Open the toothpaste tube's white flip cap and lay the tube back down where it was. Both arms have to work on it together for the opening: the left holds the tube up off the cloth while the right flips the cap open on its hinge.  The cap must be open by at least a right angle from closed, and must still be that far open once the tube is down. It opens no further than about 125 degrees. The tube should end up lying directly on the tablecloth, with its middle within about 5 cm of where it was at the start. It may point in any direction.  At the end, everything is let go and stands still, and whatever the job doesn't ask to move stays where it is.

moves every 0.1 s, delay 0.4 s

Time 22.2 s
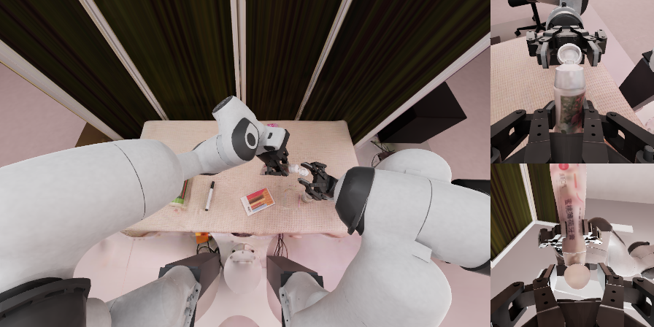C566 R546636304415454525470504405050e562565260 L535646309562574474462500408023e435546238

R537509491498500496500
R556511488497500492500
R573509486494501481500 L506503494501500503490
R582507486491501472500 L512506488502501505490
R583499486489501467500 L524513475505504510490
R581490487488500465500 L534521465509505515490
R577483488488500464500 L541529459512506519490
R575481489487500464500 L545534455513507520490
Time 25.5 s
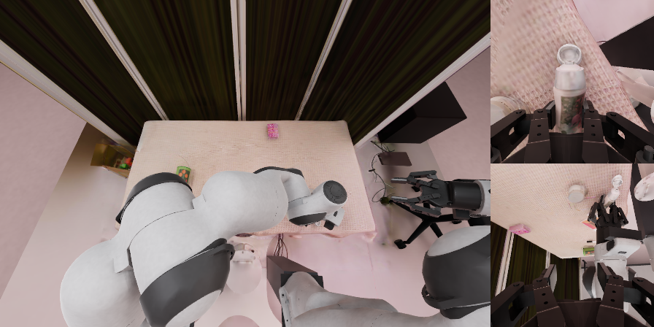C566 R615632287420554527470503405050e569546228 L565699276506600493444498417023e470568253

L499497502
L499497500
L498498499
L498498499
L498498499
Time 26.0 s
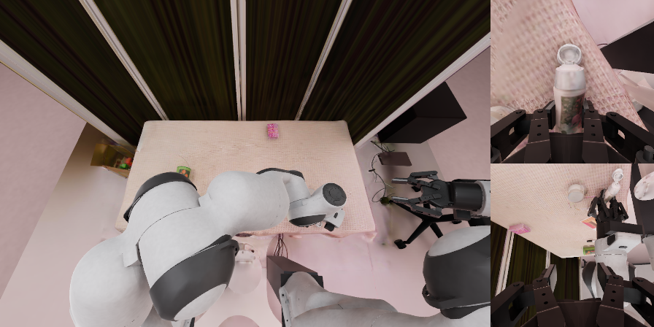C566 R615631287420553527470503405050e569546228 L567701275508599494444499417023e471570254

L498498499
L498498499
L498498499
L498498499
L498498499
L497499499
L497499499
L497500498
L498500499
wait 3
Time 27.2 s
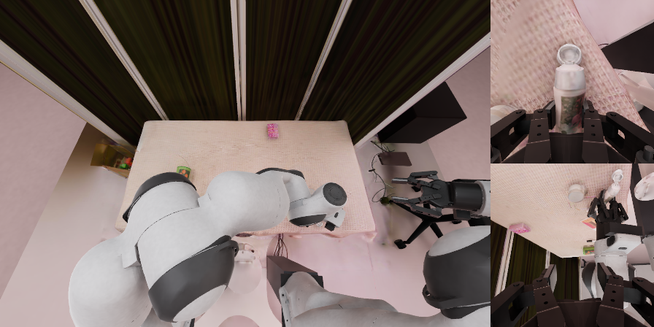C566 R615631287420553527470503405050e569546228 L567701275508599494444500417023e471569254

L500500500500500501527
L500500500500500501527
L500500500500500501527
L500500500500500501519
L499494500499500501510
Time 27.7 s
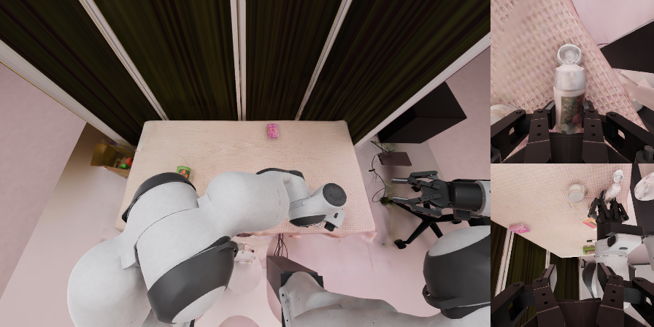C566 R615631287420553527470503405050e569546228 L567701275508600494444499417023e471569254

L499489500
L498475500
L498464500
L496455500
L493451501
